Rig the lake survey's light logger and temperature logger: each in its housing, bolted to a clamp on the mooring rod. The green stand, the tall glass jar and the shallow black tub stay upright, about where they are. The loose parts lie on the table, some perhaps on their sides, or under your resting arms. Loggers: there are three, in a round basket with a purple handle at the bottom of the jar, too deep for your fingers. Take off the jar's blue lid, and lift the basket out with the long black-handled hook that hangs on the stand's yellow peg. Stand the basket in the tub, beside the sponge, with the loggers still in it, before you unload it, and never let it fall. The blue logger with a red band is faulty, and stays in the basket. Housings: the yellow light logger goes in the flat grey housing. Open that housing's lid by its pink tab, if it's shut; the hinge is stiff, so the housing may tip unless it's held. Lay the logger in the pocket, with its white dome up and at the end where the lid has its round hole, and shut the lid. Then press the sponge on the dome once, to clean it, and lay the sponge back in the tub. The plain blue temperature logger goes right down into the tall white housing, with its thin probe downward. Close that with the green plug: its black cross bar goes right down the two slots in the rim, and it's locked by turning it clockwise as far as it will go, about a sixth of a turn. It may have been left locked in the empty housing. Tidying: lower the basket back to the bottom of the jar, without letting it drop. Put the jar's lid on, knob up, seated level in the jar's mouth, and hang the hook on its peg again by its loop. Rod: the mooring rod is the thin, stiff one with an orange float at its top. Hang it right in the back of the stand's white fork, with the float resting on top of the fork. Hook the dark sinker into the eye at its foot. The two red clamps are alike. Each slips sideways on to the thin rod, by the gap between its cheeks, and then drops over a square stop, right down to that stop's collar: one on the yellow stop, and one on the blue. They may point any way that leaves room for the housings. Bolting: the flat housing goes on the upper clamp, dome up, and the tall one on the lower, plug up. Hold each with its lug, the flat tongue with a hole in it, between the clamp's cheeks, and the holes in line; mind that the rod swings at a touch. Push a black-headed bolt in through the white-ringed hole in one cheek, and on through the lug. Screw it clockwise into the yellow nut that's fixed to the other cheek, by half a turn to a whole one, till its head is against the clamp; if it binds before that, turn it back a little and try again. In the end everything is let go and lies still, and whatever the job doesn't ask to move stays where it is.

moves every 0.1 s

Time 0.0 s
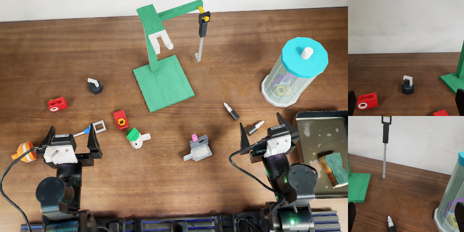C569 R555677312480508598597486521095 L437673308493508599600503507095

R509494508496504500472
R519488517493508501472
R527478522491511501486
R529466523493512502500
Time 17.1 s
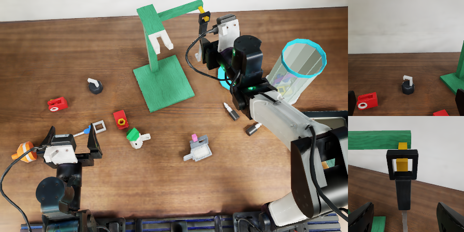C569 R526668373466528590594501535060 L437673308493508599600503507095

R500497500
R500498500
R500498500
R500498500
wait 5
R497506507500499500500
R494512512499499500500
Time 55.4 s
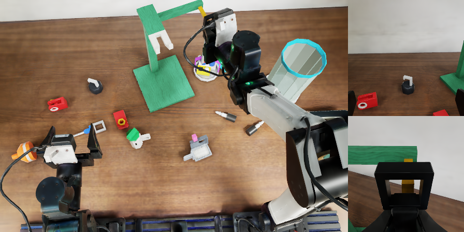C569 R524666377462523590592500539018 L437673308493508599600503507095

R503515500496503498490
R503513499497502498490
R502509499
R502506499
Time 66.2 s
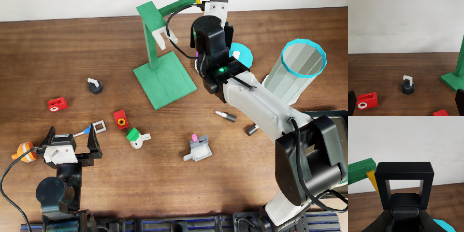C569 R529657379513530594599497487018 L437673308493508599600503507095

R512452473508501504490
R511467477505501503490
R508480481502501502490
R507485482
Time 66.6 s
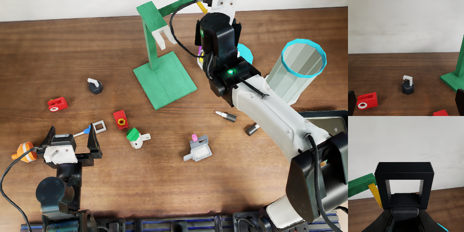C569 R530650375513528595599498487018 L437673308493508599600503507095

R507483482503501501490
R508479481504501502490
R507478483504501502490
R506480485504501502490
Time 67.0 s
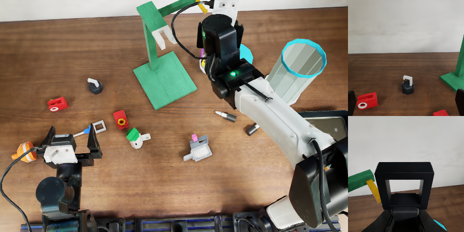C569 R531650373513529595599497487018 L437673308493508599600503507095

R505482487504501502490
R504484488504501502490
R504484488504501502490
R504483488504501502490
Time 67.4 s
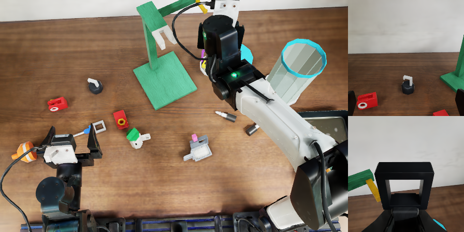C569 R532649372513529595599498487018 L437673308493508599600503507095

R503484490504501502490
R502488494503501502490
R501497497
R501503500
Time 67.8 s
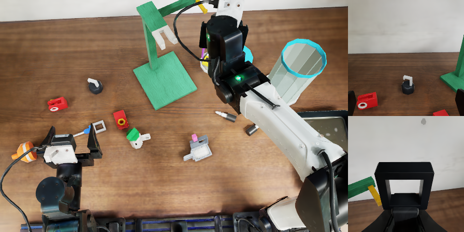C569 R533645370513526596599499486018 L437673308493508599600503507095

R500503500
hold
hold
hold
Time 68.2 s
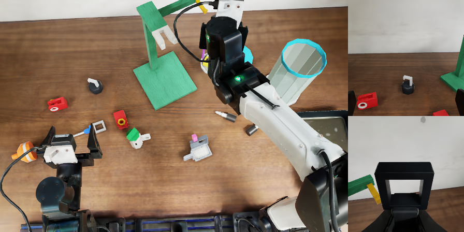C569 R533645370514526596599499486018 L437673308493508599600503507095

hold
hold
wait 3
R499502500
R499504500
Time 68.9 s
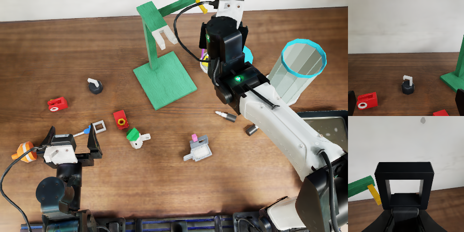C569 R532645370513526596599500486018 L437673308493508599600503507095

R498506499
R499509498
R499515497
R499520497497500498490
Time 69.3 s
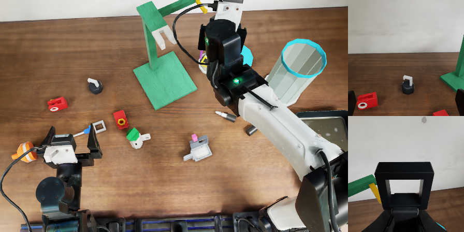C569 R532647370513525596599500487018 L437673308493508599600503507095

R498522497497500498490
R498521497
R497522497
R497524497
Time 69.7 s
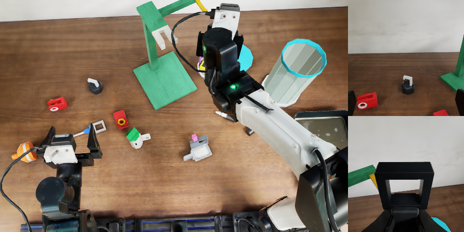C569 R531651368513525596599500487018 L437673308493508599600503507095

R498525498
R498526499497501499490
R498528499497501498490
R497529499497501498490
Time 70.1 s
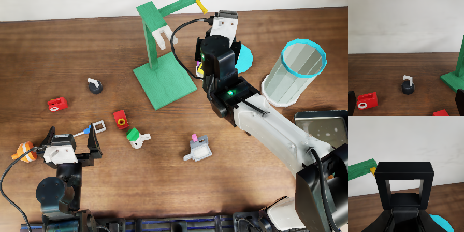C569 R530654367513524596599501487018 L437673308493508599600503507095

R498527500496500498490
R499527501495500497490
R499525502496500498490
R499525503497500498490
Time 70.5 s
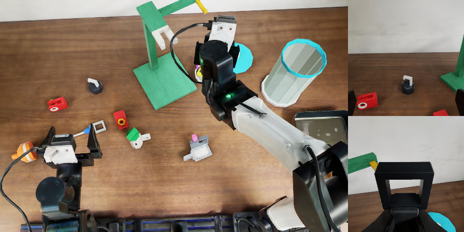C569 R530657367513523596599502487018 L437673308493508599600503507095

R499527503496500498490
R499525502495500497490
R499524502496500498490
R499523503497500498490
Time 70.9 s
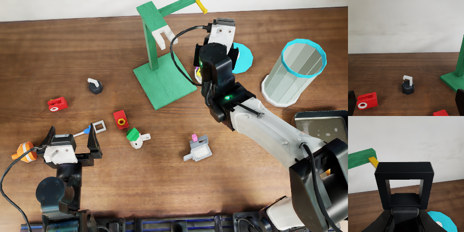C569 R530659367513523596599502487018 L437673308493508599600503507095

R499522503497500498490
R499522502496500497490
R500519502496500498490
R500517502496500498490
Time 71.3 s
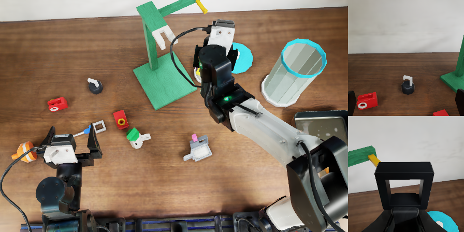C569 R530661367513523597599502487018 L437673308493508599600503507095

R499517502496500498490
R499517502496500498490
R500515501497500498490
R500510500
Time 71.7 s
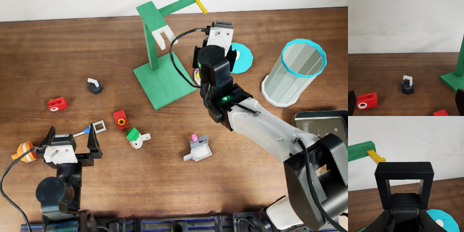C569 R529662367513524596599501487018 L437673308493508599600503507095

R501509500
R501509500
R500508500
R501506500
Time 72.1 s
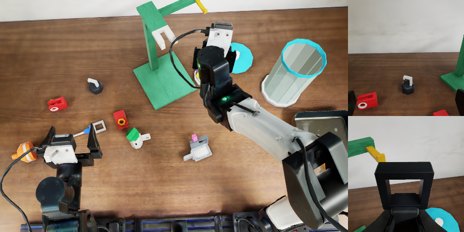C569 R529664367513525596599501487018 L437673308493508599600503507095

R500503500
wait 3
R501500502
R502499505
R502499507
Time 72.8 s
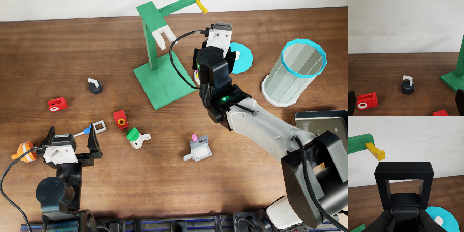C569 R529665368513526596599500487018 L437673308493508599600503507095

R501497508
R500494509
R500490510
R500488510
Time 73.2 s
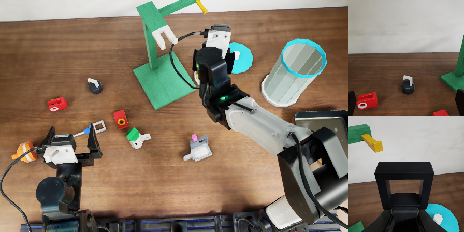C569 R530668368514528595599499486018 L437673308493508599600503507095

R499485509503499502490
R499484508503499502490
R498484507503499502490
R498484507503499502490
R498485507503499502490
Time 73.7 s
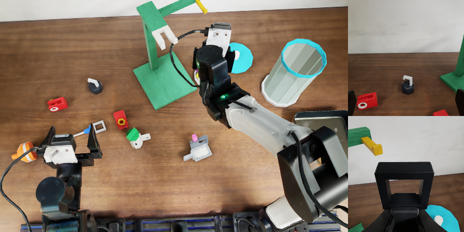C569 R530667369513527595599499486018 L437673308493508599600503507095

R499487505
R499493503
R500497501
hold
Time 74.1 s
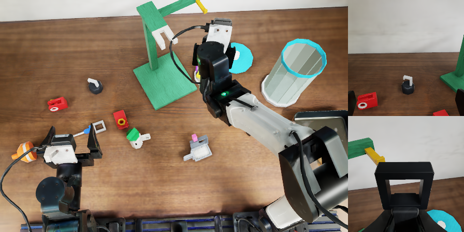C569 R529665371512526596599501487018 L437673308493508599600503507095

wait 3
R500498500
R501498500
R500493500
R500488500502501500490
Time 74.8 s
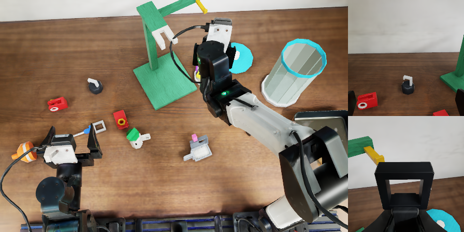C569 R529664371513526596599500487018 L437673308493508599600503507095

R500484500
R500482499
R501481498
R501479498
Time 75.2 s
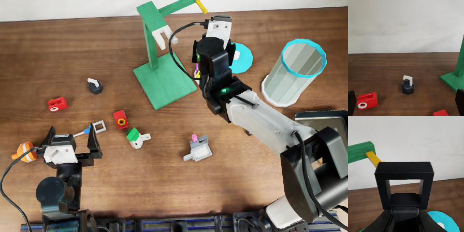C569 R529663371513527595599499487018 L437673308493508599600503507095

R501476497503501501490
R501473496503501502490
R501471495504501502490
R502468494505501502490
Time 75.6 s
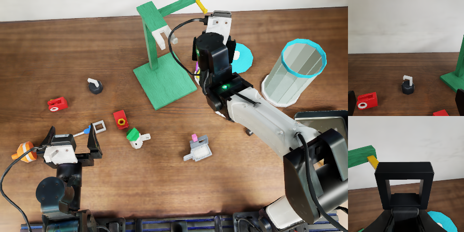C569 R529661372513529595599498487018 L437673308493508599600503507095

R502461495505501503490
R502450496507501504490
R502444495508501504490
R502442494507501504490
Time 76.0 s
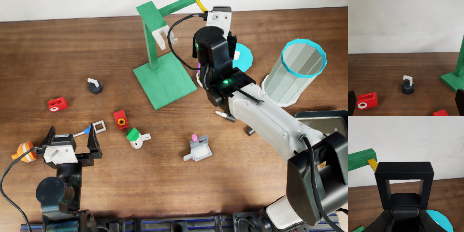C569 R529657371514532594599495487018 L437673308493508599600503507095

R503449494508501504490
R503457495508501505490
R503467494507501504490
R502470495507501504490
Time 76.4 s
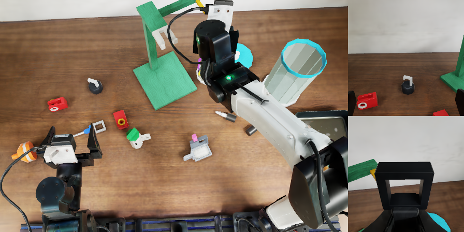C569 R529653371513532594599496487018 L437673308493508599600503507095

R502470495507501504490
R502470495507501504490
R502472495507501504490
R502479496505501503490
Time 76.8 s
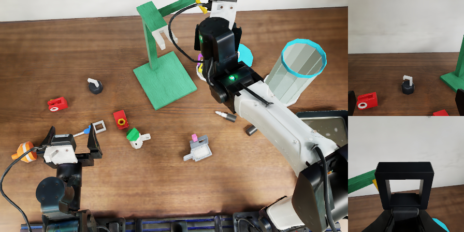C569 R530647370513527595599499487018 L437673308493508599600503507095

R500490498503501501490
hold
R499504500
R498505500
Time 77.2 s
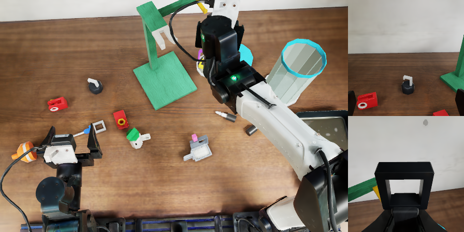C569 R530644370514525596599500486018 L437673308493508599600503507095

R498505500
R498506500
R499506501
R499506501
R500506501
R500506501
R500506501
R507503493
R515501485
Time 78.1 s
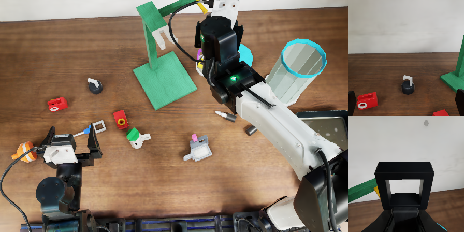C569 R530645370514525596599500486018 L437673308493508599600503507095

R525497474
R531489467500499500490
R528485472
R528488473501498500490
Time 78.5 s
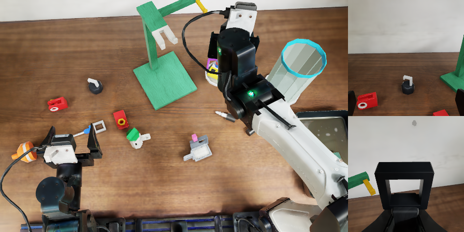C569 R538641361514524596599501486018 L437673308493508599600503507095

R528496472499496499490
R525502475497495499490
R525501474498494499490
R525501472499493499490
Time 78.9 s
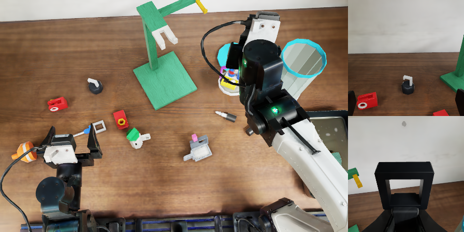C569 R547640352512525596599501487018 L437673308493508599600503507095

R522502474499493499490
R522502474499492499490
R524506473498491498490
R520509477498491498490
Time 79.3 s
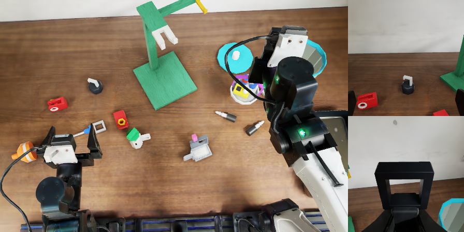C569 R557639343509525596600501490018 L437673308493508599600503507095

R519507477499489498490
R520509476498488498490
R516510478497488499490
R515508478498487499490
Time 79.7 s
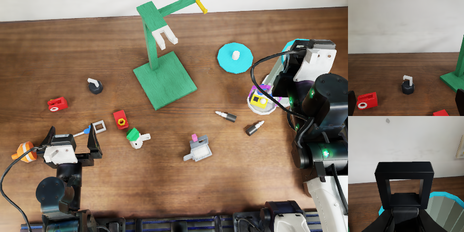C569 R568639336506525597600500493018 L437673308493508599600503507095

R517509478498486499490
R513509480498486499490
R512506481499485499490
R515506480498485499490
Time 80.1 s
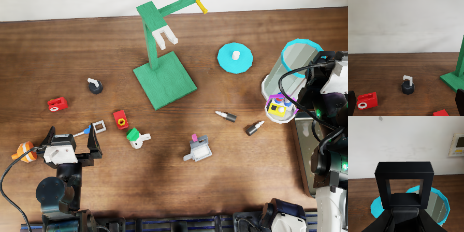C569 R580640329504526597600500496018 L437673308493508599600503507095

R512505483499486500490
R510500484500485500490
R515496483500486499490
R513494486500488500490
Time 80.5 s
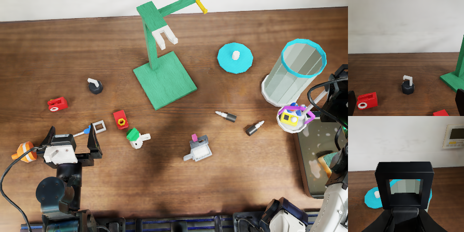C569 R590643322501529596600502498018 L437673308493508599600503507095

R514485488503488499490
R518481487504489498490
R517483489504490498490
R518485490504491498490
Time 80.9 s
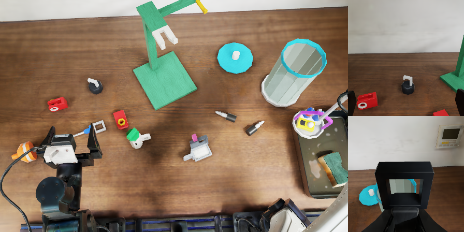C569 R600640318500529596600502500018 L437673308493508599600503507095

R522487489503492498490
R520488491503493499490
R517496494504491498490
R513500496505491498490
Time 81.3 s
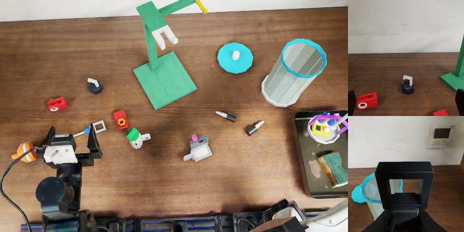C569 R610640315500530596600501500018 L437673308493508599600503507095

R511503497504491499490
R506502498504491500490
R500501499504492500490
R496501499505493500490
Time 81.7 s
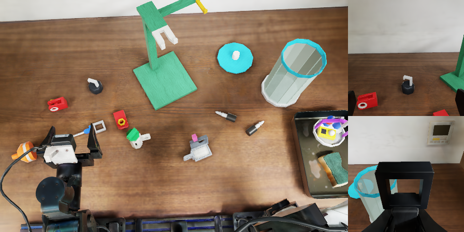C569 R614643314498530595600500503018 L437673308493508599600503507095

R494501499505494500490
R493506498504494502490
R492512498502495505490
R492513498502495505490
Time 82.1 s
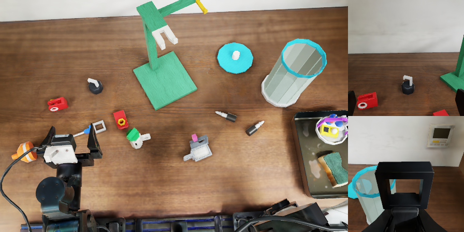C569 R614644315497528596600497504018 L437673308493508599600503507095

R493512498503495504490
R492509498503495504490
R492506498503495504490
R492503498502495504490
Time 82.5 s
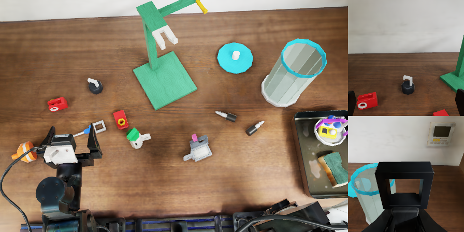C569 R614647315497528596600497504018 L437673308493508599600503507095

R492502498502495504490
R492502498503495504490
R492501498503495504490
R493502498502496504490
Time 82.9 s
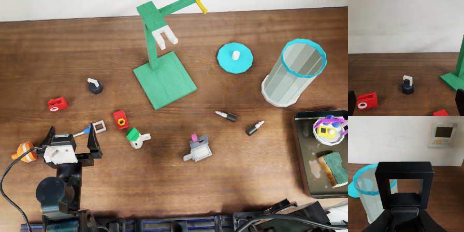C569 R614647314495527596600498505018 L437673308493508599600503507095

R494502499502497503490
R496502499501498502490
R498501500
hold
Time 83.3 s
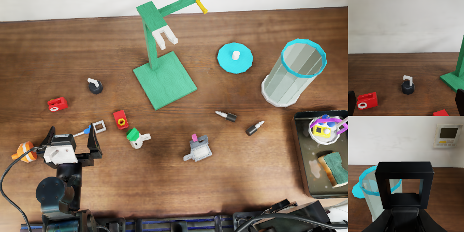C569 R612647314492526596600500508018 L437673308493508599600503507095

hold
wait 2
R500512499499500502490
R498523499499500504490
R498532499499500504490
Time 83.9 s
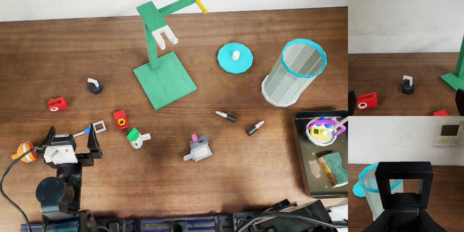C569 R612651314492526596600502508018 L437673308493508599600503507095

R499530499
R500520500
R501514500500500500490
R502511501501500499490
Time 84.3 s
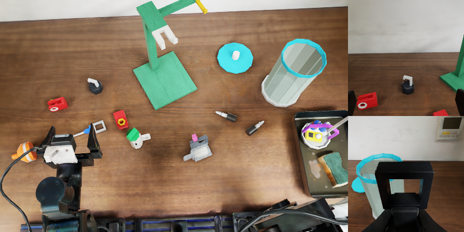C569 R612657314492526596600501508018 L437673308493508599600503507095

R502512501
R501514500
R500511500
R500511500
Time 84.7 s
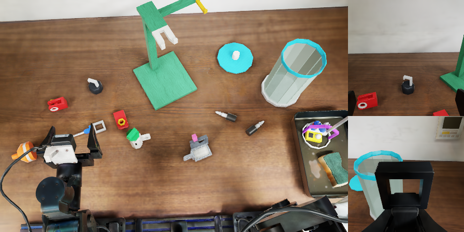C569 R612660314492525596600500509018 L437673308493508599600503507095

R501511500
R501513500
R502516500498502502490
R503518500498502502490
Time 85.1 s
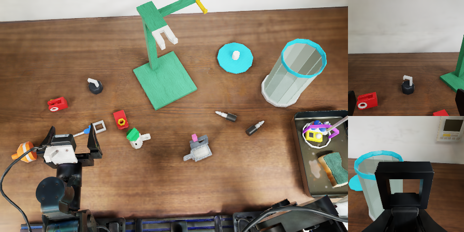C569 R611661314491523597600498510018 L437673308493508599600503507095

R503517500498502503490
R503514500497502503490
R503512500497502503490
R503510500497502503490
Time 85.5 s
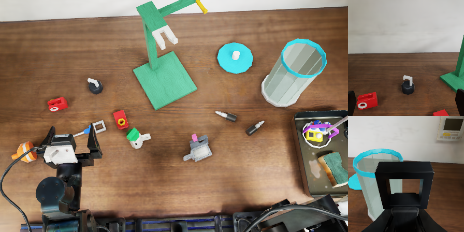C569 R612662314491523597599497510018 L437673308493508599600503507095

R503510500497502503490
R503510499497502503490
R502509499498502503490
R502506500498502501490
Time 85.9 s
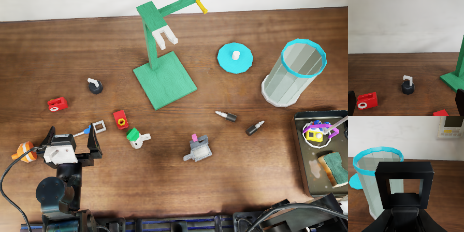C569 R612664314491524597600500509018 L437673308493508599600503507095

R502505500
R502502500
hold
hold
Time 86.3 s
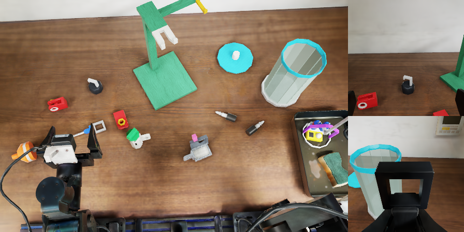C569 R612665314492525596600500508018 L437673308493508599600503507095

hold
hold
R502498495501500498490
R504496490502500496490
R504495486502500496490
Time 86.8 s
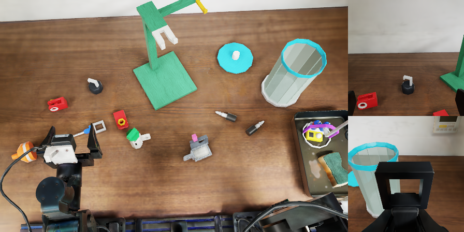C569 R613666312494526596600501505018 L437673308493508599600503507095

R502493486503498495490
R501490486503497494490
R502487487504496492490
R503480491504496491490
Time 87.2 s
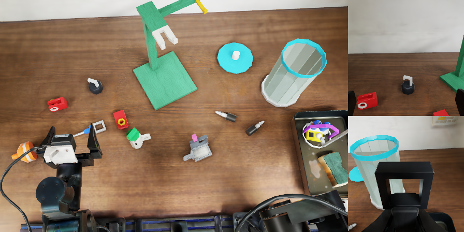C569 R613668307494528596600505504018 L437673308493508599600503507095

R502475494505496491490
R501465499505497491490
R501457502505497492490
R499451502504497495490
